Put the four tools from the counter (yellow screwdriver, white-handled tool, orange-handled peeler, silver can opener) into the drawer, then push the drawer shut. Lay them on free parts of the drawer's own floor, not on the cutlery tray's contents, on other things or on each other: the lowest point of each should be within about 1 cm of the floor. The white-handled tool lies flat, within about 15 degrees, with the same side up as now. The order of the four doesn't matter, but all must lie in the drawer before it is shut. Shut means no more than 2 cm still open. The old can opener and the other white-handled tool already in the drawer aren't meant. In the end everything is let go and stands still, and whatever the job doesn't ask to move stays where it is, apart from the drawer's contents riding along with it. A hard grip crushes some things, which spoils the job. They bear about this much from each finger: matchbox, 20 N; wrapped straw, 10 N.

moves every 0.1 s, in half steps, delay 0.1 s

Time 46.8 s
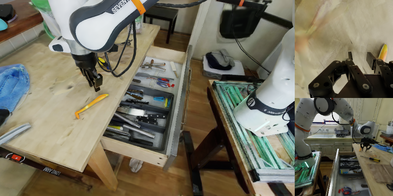C549 R451610359501600499572499431038e562498353

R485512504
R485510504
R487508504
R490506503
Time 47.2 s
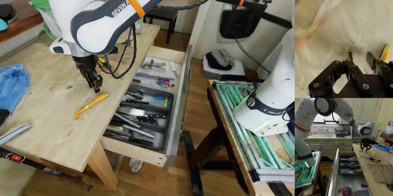C549 R450612359500600499572499431038e561499353

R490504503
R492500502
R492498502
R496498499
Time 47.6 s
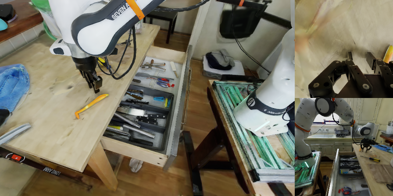C549 R449613359499600500573501431038e561499353

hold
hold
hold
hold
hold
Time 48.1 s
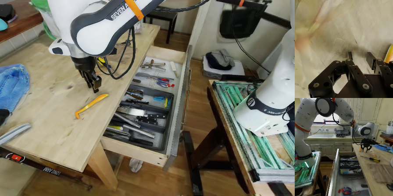C549 R448613359499600500573501432038e561500353

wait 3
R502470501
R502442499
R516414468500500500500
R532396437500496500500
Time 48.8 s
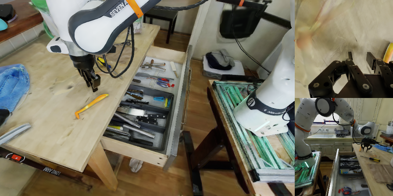C549 R448610359499600500573501432038e561499353

R544410415
R554432405501494498500
R556460426
R552480448
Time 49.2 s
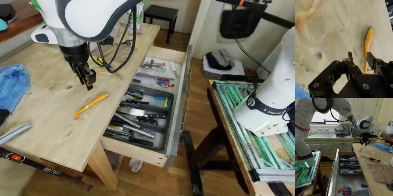C549 R449597347498600499575501434038e566493350

R543492477
R536496494
R530496502
R526496503
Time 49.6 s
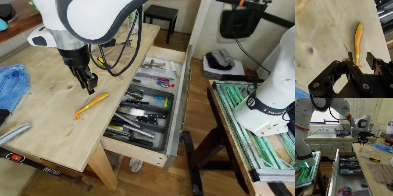C549 R452596342499600500576501435038e568491348

R524494504
R520494505
R514496504
R507498504
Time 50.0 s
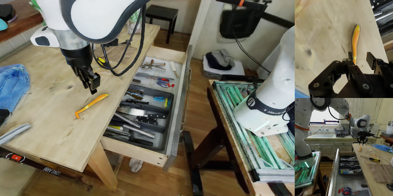C549 R454595342500600500575500434038e569490348

hold
R496504499
R493504498
R491504498
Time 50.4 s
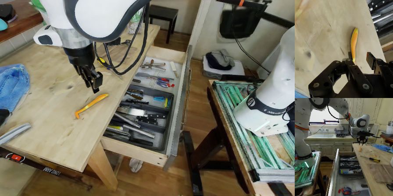C549 R456595342500600500575500434038e570488348

R493502498
R493502498
R495502497
R495502497
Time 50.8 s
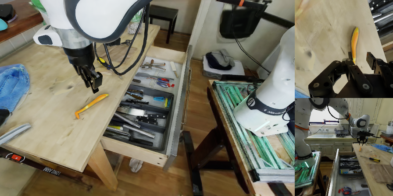C549 R456595342499600501575501434038e570488348

R496502499
R496502499
R496502499
R496502499
R496502499
R496502499
R496500499
R496498499
R496498499
hold
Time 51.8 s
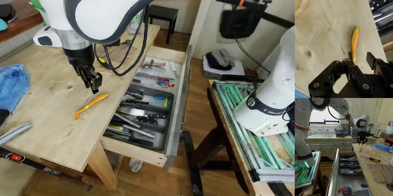C549 R455595342499600501575501434038e570489347

hold
hold
hold
hold
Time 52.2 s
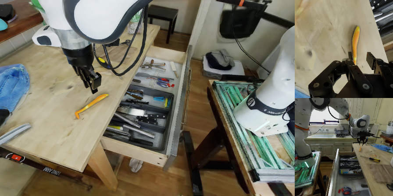C549 R455595342499600501575501434038e569489348

hold
R502524499499502498500
R498548501499506498500
R496568501500508500500
R494578502501510502500
R494572502501506502500
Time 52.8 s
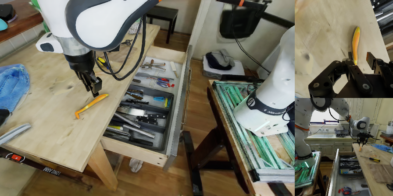C549 R455601342500600500573500432038e568491348

R499560502
R501546502
R501534504
R501520504
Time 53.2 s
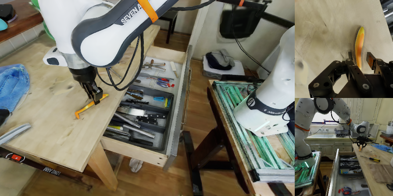C549 R454611342500600500572499431038e564495348

R501510504
R503504503
R503500503
R503500503
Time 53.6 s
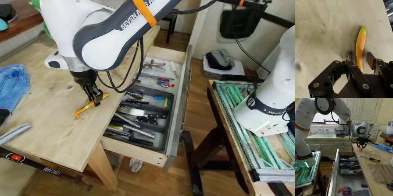C549 R454613342500600499572499431038e563496348

R504500505
R504500505
R505500505
R507500504
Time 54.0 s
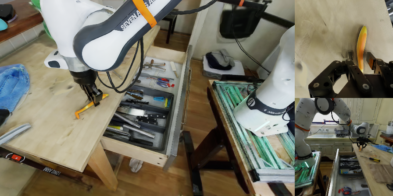C549 R453613342499600500572500431038e563496348

R507498502
R506496500
R506496500
R504496501
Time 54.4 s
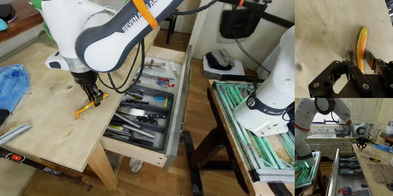C549 R454613342499600500572501431038e563496348

R502496501
hold
hold
hold
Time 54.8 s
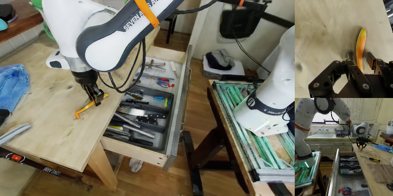C549 R454612342499600501572501431038e564495348

hold
hold
R500500500500500500461
R500500500500500500461
R500500500500500500465
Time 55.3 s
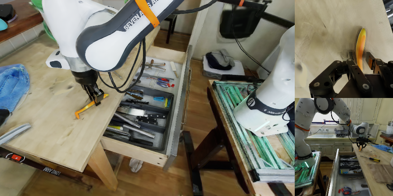C549 R454612342499600501572501431035e564495348

R500500500500500500474
R500500500500500500483
R500500500500500500484
R500500500500500500484
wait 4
R500472500
R501444502
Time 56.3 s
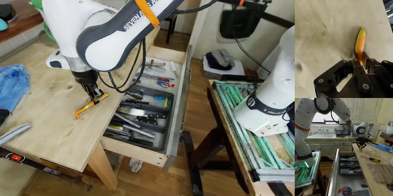C549 R454612342499600501572501431015e564494348

R522406527500496500490
R548378551499490498490
R587400592499482496490
R616430623496476495490
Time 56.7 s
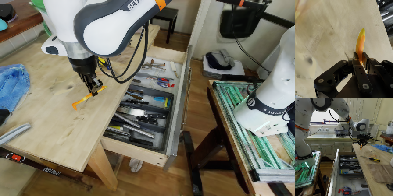C549 R455601347497600502573504432015e569490349

R638468640496472493490
R646492641494470493490
R644500633491468496490
R638500627492468500490
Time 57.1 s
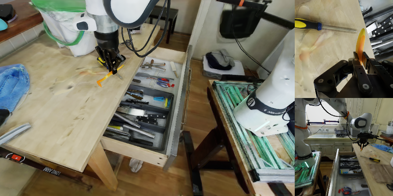C549 R472595370500600504581502441015e582480353

R633496624492468502490
R629494623493468504490
R625494624493468504490
R623494625493468504490
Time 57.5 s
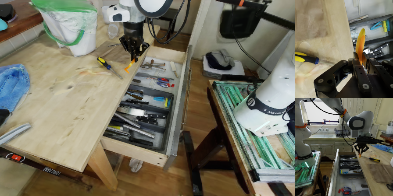C549 R490595390501600503588501452015e592475356

R619494626493470504490
R617494627491470505490
R613496628493468504490
R612496630493468506490
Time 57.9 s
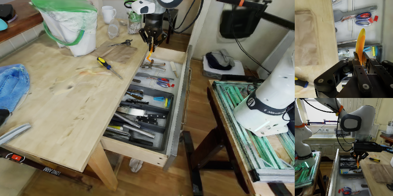C549 R512595414502600502594499466015e602472358

R608502631493468506490
R604508632493470506490
R593536629493472506490
R581564629493474506490
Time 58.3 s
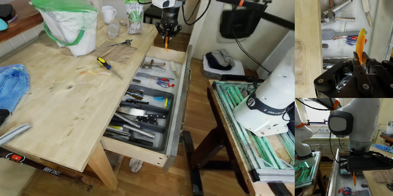C549 R532595436502600502598499480015e606471362

R554612616493480506490
R532648605495486504490
R509660591495490504490
R495660583495494504490
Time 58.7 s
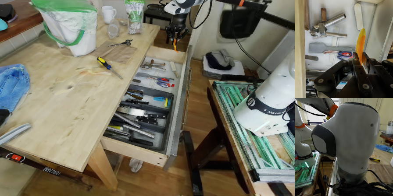C549 R544605450500600502599500487015e604474369

R485638573495496504490e423584595
R483616565495496504490e438578582
R480582554497496505490
R479556543497498505490
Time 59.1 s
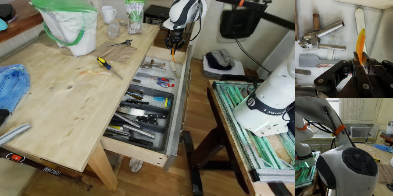C549 R547626458501600500599499489015e594484382

R480532533497498505490
R480516524497498505490
R481510520498498507490
R484508517498498507490
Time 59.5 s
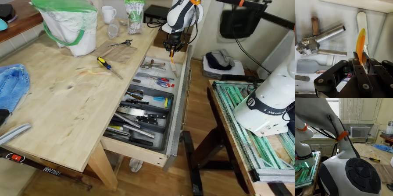C549 R547632462502600501599498489015e591488386

R485508515497498505490
R485510515495498505490
R487510512497498505490
R490508509
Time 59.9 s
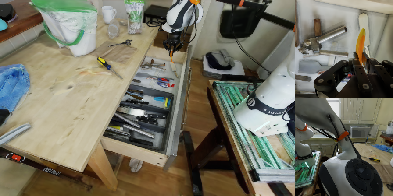C549 R545632463500600501599500490015e590489387

R492506502
R495502497
R497498497
R499496496
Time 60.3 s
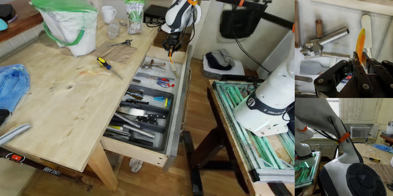C549 R544634464499600500600501490015e590490388

R501496498
R503496497
R503496497
R503496495
R503496495
R503496495
R501496496
R501496498
R501496498
R501496498
hold
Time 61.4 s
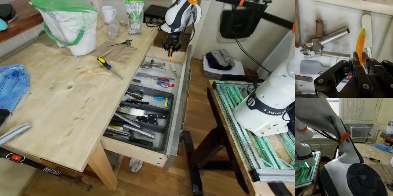C549 R544633464499600500600501490015e590490388

hold
hold
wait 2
R501530498
R501558498
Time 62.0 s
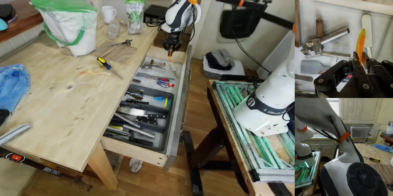C549 R544633464499600500600501490015e590490388

R502594501
R498622509
R496622514
R493610519504502501490
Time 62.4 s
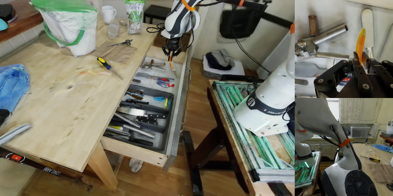C549 R546643461500600498599500490015e588494391

R488590524e485566550
R485574527e492560546
R485560529
R488554530
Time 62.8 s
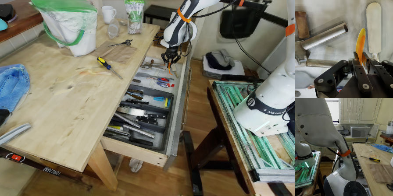C549 R546655460500600497599500490015e585502397

R489540526506500500490
R488530524506500500490
R488522522506500500490
R490518524506500500490
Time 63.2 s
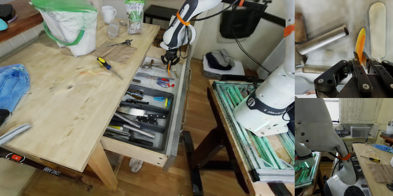C549 R546659461499600496599500489015e585505399

R490516524506500500490
R491516521506500500490
R492516517
R495514512
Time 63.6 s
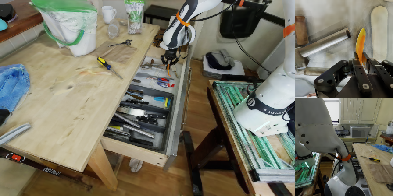C549 R545659463499600498599501490015e585505400

R498508507
hold
hold
hold
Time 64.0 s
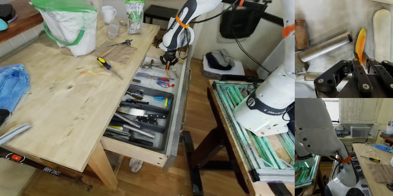C549 R545661464499600499599501489015e585508401

R501498498
R501498498
R501498498
R501498498
R501498498
R501498498
R501498498
R501498498
R501498498
R501498498
R501498498
R501498498
R501498498
R501498498500500500514
R501498498500500500514
R501498498500500500514
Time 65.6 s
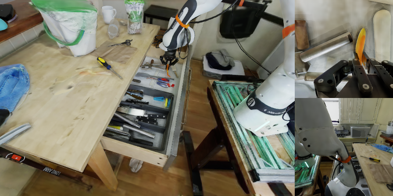C549 R544661464499600499599501489019e585508401

R501498498500500500507
R501498498
R501498498
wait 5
R500474500
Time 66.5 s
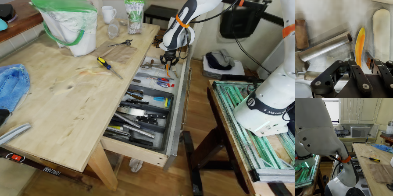C549 R545661464499600499599501489029e585507401

R499448498
R497400490
R497362482
R497332461
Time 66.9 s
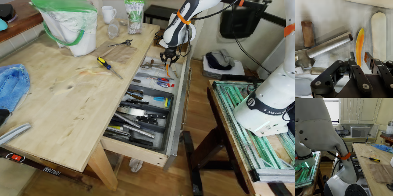C549 R544654465498600501599502489029e587502398

R495316445
R497314430496500495500
R498316426496502495500
R493322423496508495500
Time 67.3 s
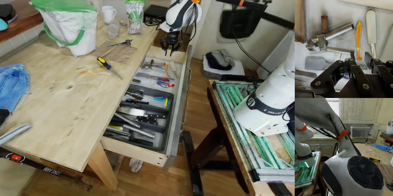C549 R541631461497600501599503490029e592488388

R486328423496514495500
R455352417495536495500
R427374411493554498500
R401418414491574498505
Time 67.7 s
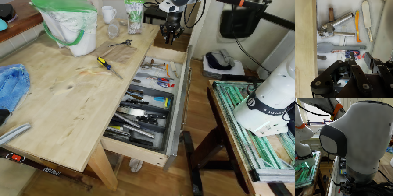C549 R535602450497600500598503480029e602475371

R383454419489584499505
R369480429490592501506
R362494438488596501500
R354502442487598504505
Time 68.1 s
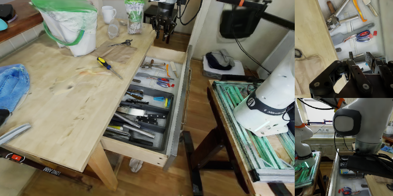C549 R519593437496600500581504442035e602473365

R349504443487598506500
R347506444487598506500
R343506445490598507500
R341506446490598509505
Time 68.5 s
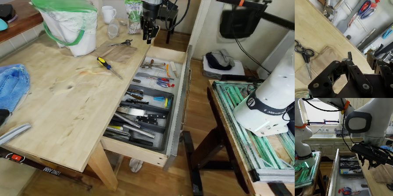C549 R501592428492600500544503410039e595476364

R340506448493598510505
R338506449495598510506
R338508451496598509500
R341508454498596509500
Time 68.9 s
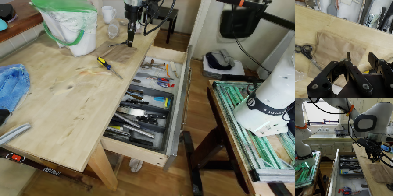C549 R482591418488599502495502400046e587479363

R345510459502594506500
R360510467504584505500
R372510474505574503500
R396510484506560500505
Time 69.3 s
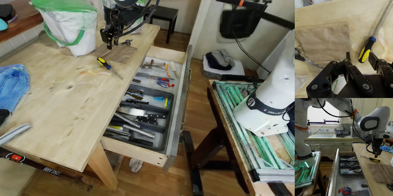C549 R463590408485599507451499413046e577485360

R417510493505548496505
R442508500505532495500
R458506506503520495500
R473506508503510495500
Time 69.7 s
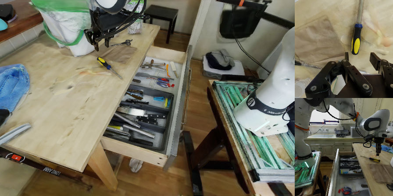C549 R453591405485598511432498427052e570490358

R482506509502506493500
R485506506502502493500
R487506504502502493500
R486506502502500493500
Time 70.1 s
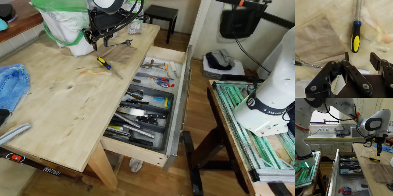C549 R452591406486598512430499429052e568492358

R484504502
R484498501
R488494501
R494494502
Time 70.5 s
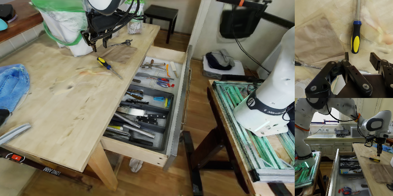C549 R451593406489599513430501429052e566494357

R499494502
R502496501
R504498501
R504500499
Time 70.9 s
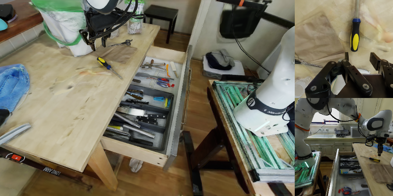C549 R450592406489598513430502429052e566495357

R504500499
R504500499
R504500499
R504500499
R504500499
R504500499
R504500499
R504500499
R504500499
R504500499
R503500497
R503500497
hold
R501498498
R499496498
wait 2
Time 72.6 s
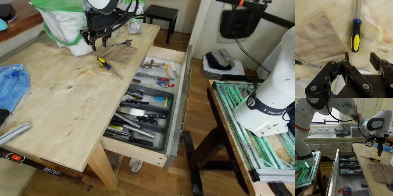C549 R450592407489599513430502429052e566494357

hold
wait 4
R500528500
R499556498
R499578496501496502500
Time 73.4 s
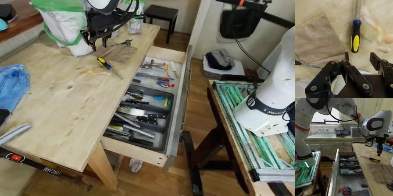C549 R451593406489599513430501429052e566494357

R495592497
R492586500
R490574503
R487556506
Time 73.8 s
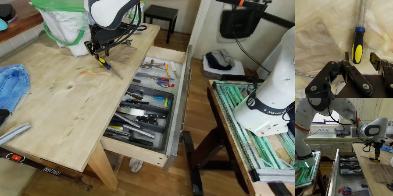C549 R452604405489599513431502428052e564497357

R487544506
R487530504
R487518504
R486512502
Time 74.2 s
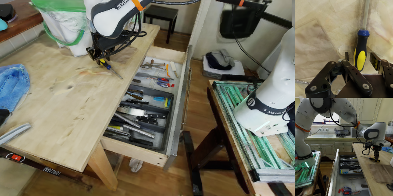C549 R452610405489599513431502428052e562499358

R486508502
R488508503
R488508503
R488508503
